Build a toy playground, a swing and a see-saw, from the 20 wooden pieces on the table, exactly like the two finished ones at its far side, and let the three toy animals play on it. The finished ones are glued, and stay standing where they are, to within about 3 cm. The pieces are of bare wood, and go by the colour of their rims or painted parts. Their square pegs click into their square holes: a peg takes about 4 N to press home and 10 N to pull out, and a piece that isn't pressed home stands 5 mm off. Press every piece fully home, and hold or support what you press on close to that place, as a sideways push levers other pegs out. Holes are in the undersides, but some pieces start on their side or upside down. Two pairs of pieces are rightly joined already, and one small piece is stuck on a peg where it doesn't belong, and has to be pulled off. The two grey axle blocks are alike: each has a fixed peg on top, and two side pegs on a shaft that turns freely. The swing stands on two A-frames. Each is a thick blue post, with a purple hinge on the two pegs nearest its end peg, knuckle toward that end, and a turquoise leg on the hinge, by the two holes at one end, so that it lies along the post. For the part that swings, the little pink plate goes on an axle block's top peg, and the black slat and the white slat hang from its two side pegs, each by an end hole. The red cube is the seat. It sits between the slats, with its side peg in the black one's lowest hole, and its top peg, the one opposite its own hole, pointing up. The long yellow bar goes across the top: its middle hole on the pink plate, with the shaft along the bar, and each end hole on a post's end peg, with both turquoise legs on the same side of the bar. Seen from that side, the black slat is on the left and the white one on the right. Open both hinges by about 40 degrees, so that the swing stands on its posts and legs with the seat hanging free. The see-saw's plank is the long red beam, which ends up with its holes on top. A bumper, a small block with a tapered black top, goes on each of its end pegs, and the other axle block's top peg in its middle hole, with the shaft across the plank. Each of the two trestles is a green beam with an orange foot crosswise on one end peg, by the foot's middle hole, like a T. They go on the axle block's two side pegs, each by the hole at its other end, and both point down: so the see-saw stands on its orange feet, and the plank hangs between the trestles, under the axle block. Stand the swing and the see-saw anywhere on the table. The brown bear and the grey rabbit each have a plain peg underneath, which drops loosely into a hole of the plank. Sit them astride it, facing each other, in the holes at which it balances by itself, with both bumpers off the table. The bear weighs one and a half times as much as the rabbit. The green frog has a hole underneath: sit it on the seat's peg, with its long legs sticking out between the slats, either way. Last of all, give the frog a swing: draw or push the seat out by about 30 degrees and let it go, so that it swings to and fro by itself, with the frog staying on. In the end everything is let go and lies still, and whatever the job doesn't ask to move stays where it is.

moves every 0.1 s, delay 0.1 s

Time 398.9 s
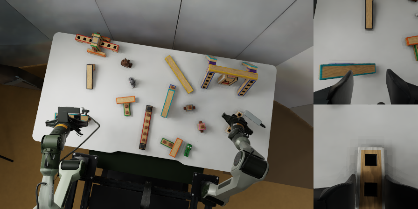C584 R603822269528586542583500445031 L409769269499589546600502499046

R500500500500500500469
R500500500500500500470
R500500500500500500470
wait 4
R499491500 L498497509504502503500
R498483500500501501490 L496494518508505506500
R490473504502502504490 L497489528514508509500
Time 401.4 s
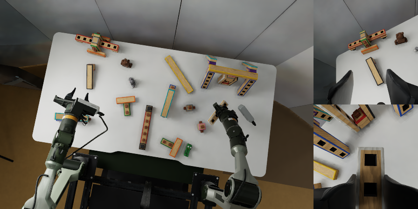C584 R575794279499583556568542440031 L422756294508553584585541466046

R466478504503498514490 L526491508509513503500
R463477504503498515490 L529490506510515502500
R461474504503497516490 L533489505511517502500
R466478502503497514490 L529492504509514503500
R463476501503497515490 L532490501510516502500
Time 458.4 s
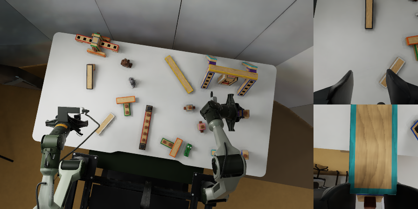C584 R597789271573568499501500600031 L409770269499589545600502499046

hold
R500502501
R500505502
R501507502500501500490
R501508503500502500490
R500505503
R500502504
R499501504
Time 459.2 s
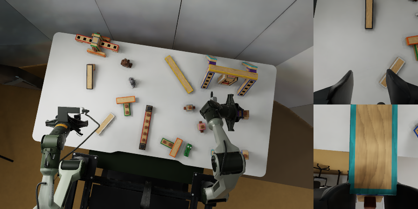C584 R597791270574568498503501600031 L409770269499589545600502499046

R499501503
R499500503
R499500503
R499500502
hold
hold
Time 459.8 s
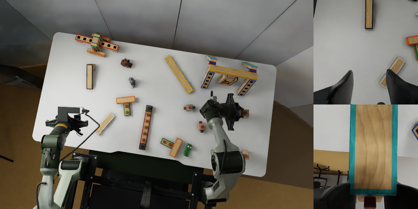C584 R597791271574568498503500600031 L409770269499589545600502499046

hold
R500500500500500500524
R500500500500500500524
R500500500500500500520
hold
hold
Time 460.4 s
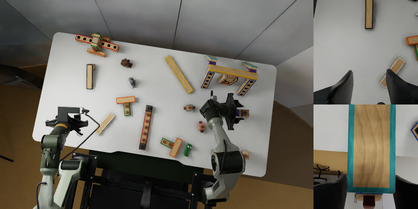C584 R597791272574568498503500600053 L409770269499589545600502499046

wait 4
R492491496501500502500
R483482493502501503500
R477482494507505507500
R472488495510509512500
R471496500512512515500
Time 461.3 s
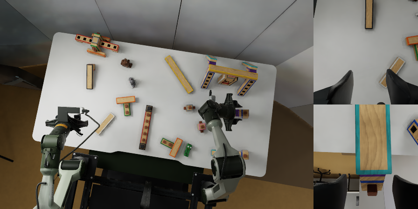C584 R592787270570572499507494600053 L409770269499589545600502499046

R469500505513514517500
R467503509514514518500
R465504512514514519500
R462505516514514520500
R460505518514514521500
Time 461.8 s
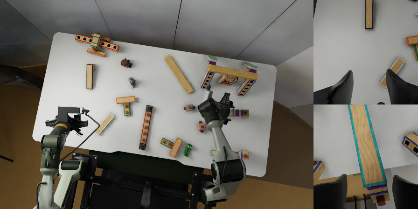C584 R581788272554584498528484595053 L409770269499589545600502499046

R458506520513515521500
R457507522511515521500
R455509524510515521500
R454511524509515521500
R454512525508515521500
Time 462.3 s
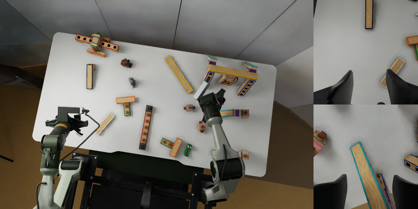C584 R566790278531595501553481583053 L409770269499589545600502499046

R454511526508515521500
R466508520506510515500
R466508520505510515500
R463509523505511516500
R468507521504510514500
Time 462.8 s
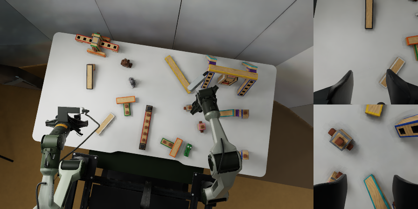C584 R551795287509600504572491569053 L409770269499589545600502499046

R466508523504511514500
R464509526504512515500
R468508524504510514500
R471510529505507511500
R475512535506505509500
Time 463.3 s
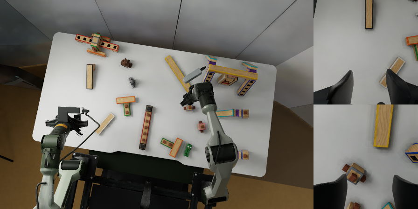C584 R540799294493600506582502558053 L409770269499589545600502499046

R476515541507505508500
R482511531505503506500
R484511533506502504500
R485511536507500503500
R485511538508500503500
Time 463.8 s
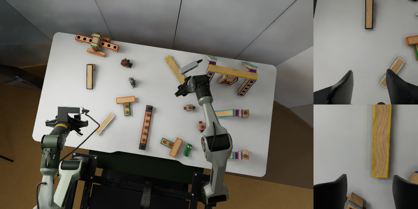C584 R535805308488598513584503554053 L409770269499589545600502499046

R487510532507500502500
R489510526506500502500
R489508523506500502500
R491508520505500502500
R491506517505500502500
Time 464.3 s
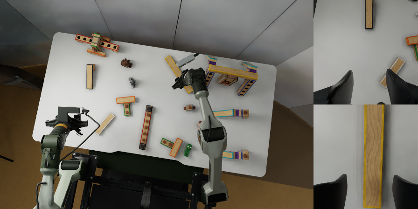C584 R532811316487598517584502555053 L409770269499589545600502499046

R492504515505500502500
R492503514505500502500
R492502514505500502500
R492502513504499502500
R492502513504499502500
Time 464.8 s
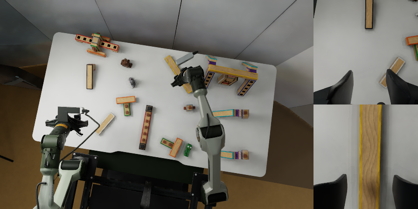C584 R531814320486597520584500555053 L409770269499589545600502499046

R493500510504500502500
R494499506503500502500
R494498505
R494498505
R494498505
R494498505
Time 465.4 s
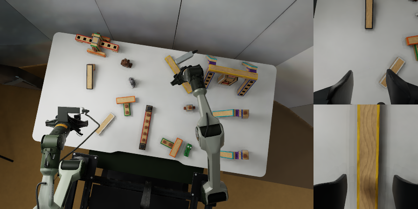C584 R531814322486597521584500554053 L409770269499589545600502499046

R495498504
R496499503
R498499501
hold
hold
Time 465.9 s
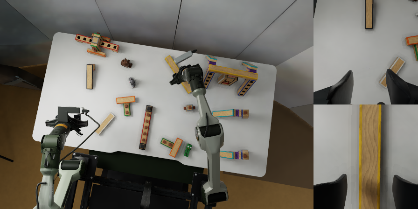C584 R529814323485596523584500554053 L409770269499589545600502499046

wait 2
R500506501500500499495
R499511503500500500495
R498514503
R499510503
R499508503
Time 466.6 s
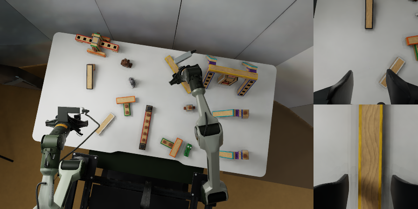C584 R529817323485596523584501554049 L409770269499589545600502499046

R498506504
R498507504500499500500
R498508503
R498509502
R499507500
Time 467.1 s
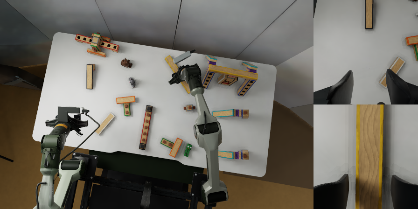C584 R529820325484596523584500555049 L409770269499589545600502499046

R499504499
hold
hold
hold
R500500500500500499460
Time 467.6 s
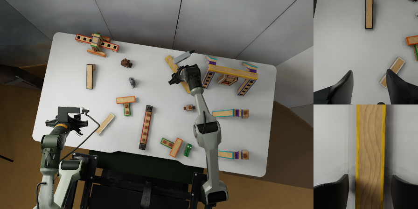C584 R528822325484596523584500555049 L409770269499589545600502499046

R500500500500500499460
R500500500500500499464
R501500500500500500469
R501500500500500500469
R501500500500500500469
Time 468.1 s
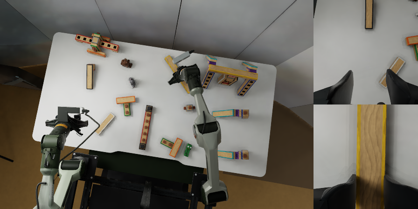C584 R528822325484596523583500555031 L409770269499589545600502499046

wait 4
R501494498 L504506513502504503500
R502486497 L509511526504509506500
R502487497 L509510526505508506500
R504483492498500499490 L514512527505510506500
R505480487496500499490 L520514528505512506500
R506480483495501499490 L523514529506513505500
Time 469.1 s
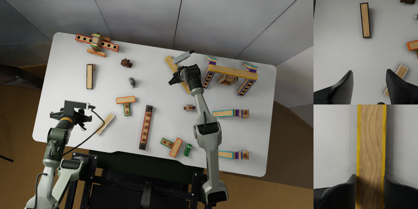C584 R528819323485597521583501555031 L414773279498586550599510487046

R509483478494501499490 L528514528507514504500
R511486473494501498490 L532514526507514503500
R511489471493501498490 L533513524506514503500
R511490470493501498490 L536513521506515502500
R512490471494501499490 L539512518506516500500
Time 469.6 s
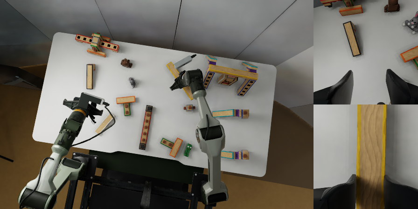C584 R530814313486598513583504556031 L425778289503583556594516471046

R513490471494502499490 L542510517506516499500
R513491471494502499490 L544509514506516498500
R512491472494502499490 L546508512506516498500
R511491471494501499490 L547506511506516497500
R509492480496501499490 L534503508505511498500
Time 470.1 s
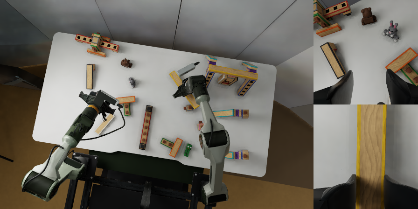C584 R534812301488599504584508554031 L443783295517579559585519450046

R509492480497501499490 L535503505504511497500
R509492477496502499490 L539504503504512496500
R511492472495502499490 L546505502504514495500
R509493480497502499490 L535502502503511496500
R509493480497502499490 L535502499503511496500
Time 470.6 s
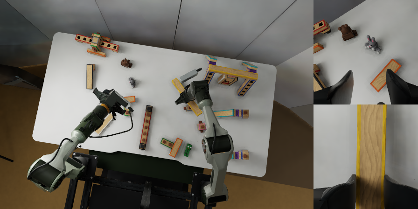C584 R537809291489599498584510553031 L457786296529576558576518438046

R510493478497502499490 L539503497503512495500
R512492473497503499490 L547504495503515495500
R510493481498503499490 L536502496503512496500
R511493483501505499490 L535501493503512496500
R513492484504507498490 L538503491502513495500
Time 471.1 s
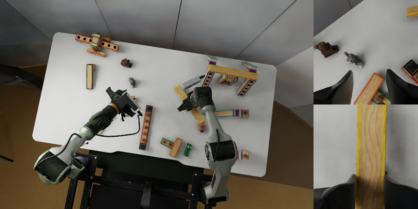C584 R539808283490599494585512551031 L470788294540573555568516429046

R516491480505509498490 L545504488502515494500
R512493487505507498490 L535502491501511495500
R512493489505507499490 L534501488501511495500
R512493489507507499490 L537502485500512494500
R514492486507509499490 L543503481500515493500
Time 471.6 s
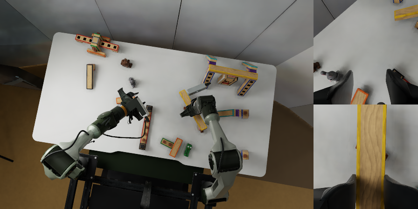C584 R543805276491600499590508543031 L483791291552570548557514419046

R511494491506507499490 L533502485500511495500
R510494491506507499490 L532501483500511495500
R511494489507507499490 L535502480499512494500
R513494486508509499490 L540503475499514493500
R510496491506507500490 L531501480499511494500
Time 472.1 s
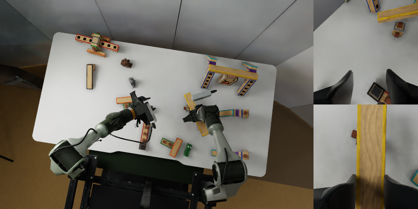C584 R547803271493599507593504535031 L497793284563567538543510410046

R510496491506507500490 L530501479499511494500
R510496489507507500490 L532501476498512494500
R511495486508508500490 L537503470498514493500
R509497490507506500490 L528501476498511494500
R509498490507506500490 L527501475498511494500
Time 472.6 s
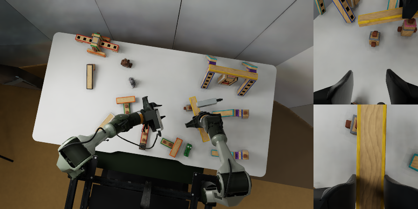C584 R551802264494599516597502526031 L510796274573563525527506404046

R509498489507507500490 L527501473497511494500
R509499487507508500490 L529502470497512494500
R508499489506507500490 L525501473497511495500
R507501492505505501490 L520500476498510495500
R506503495505504501490 L517499480498508496500
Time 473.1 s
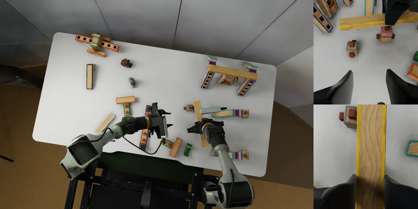C584 R553802259496597523598500518031 L519797265579560512514502401046

R505504496504503500490 L514499481498507496500
R503503497503503500490 L512499484498506497500
R503502497503503500490 L510499486498505497500
R503501498503502500490 L510498488498504497500
R502501498503501500490 L509498488498504497500
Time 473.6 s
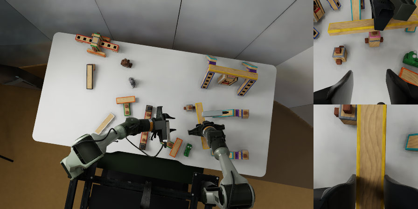C584 R554804257496597525599500515031 L523798260581558506508500400046

R502502498 L509498488498504498500
R503502498502502500490 L509498488498504498500
R503501499 L507498491499503498500
R503499500 L505497493499502498500
R502499501 L503497495
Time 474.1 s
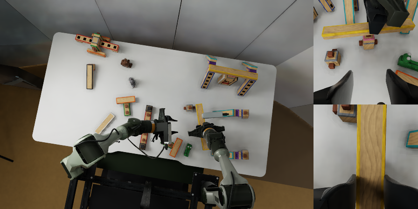C584 R554805256496596526599500514031 L525799257582558503505499400046

R502499501 L503497496
R502499501 L503497496
R502499501 L503497496
R502499500 L502498497
L501498498
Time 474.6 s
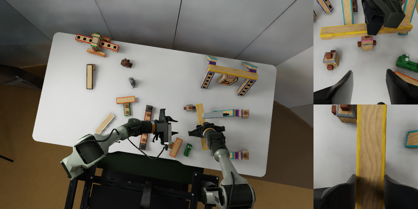C584 R555805256497596527599500514031 L525798256582557502503498400046

hold
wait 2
R500502500
R501504500500501500490
R502505500
R502506500
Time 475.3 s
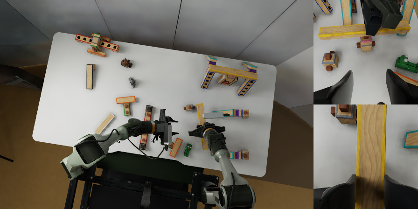C584 R555805257497596528599500513031 L526798256583556502503498400046

R501506499
R500506498
R500505498
R500505497
R500505497
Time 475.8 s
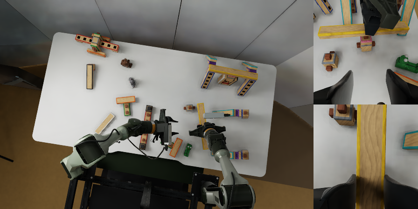C584 R556805257497596529599500512031 L526798256583556502503498400046

R500505498
R500504498
R500502499
hold
hold
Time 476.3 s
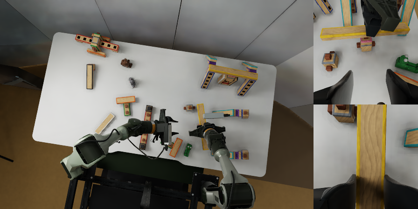C584 R556806256497596528599500512031 L526798256583556502503498400046

hold
R500501500
R501502500
R501503500
R500503500
R500502500
R500502500
R499502500
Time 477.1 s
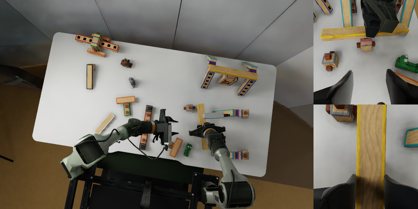C584 R556807257497596528599500512031 L526798256583556502503498400046

R499503499
R500504499
R500505499
R499505499
R499505499
R500505499
R500505499
R500505499
R500505499
R500505499
R500505499
R499505499
R500505499
R500505499
R500505499
R500505499
R499503499
R499500498
R499499498
R499497498
R499495498
R499493498
R499494498
R499494500
R499495501
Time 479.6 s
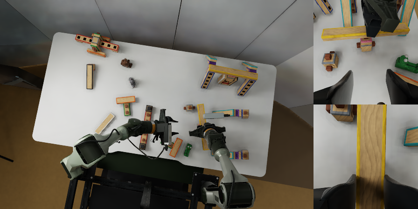C584 R556807256497596527599500512031 L526798256583556502503498400046

R499495501
R499495501
R499495501
R499495501
R499496501
R499498501
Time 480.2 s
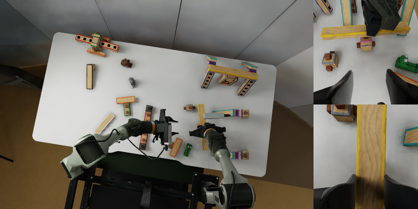C584 R556806256497596527599500512031 L526798256583556502503498400046

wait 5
R501500500
R500502500
R499504500
R499504500
R499503500
R499503500
R499503500
R500503500
R500503500
R500503500
R500503500
R500502499
R500502499
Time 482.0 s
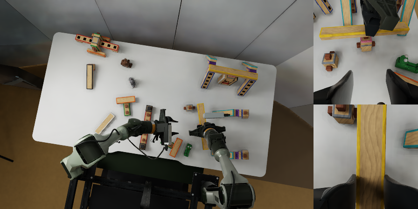C584 R556806257497596528599500512031 L526798256583556502503498400046

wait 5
R501500500
hold
R501501500
R501502499
R501502499
R501502500
R500502500
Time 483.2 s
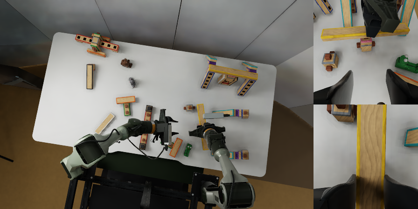C584 R556807256497596528599500512031 L526798256583556502503498400046

R500502501
R501502501
R501502500
R501503500
R501504500
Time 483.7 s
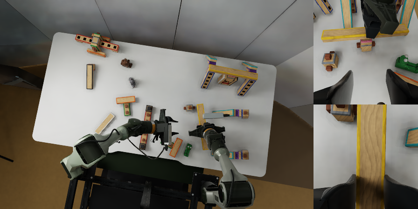C584 R556808256497596528599500512031 L526798256583556502503498400046

R501503500
hold
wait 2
R501504498498500500490
R501507496
R501510494497500500490
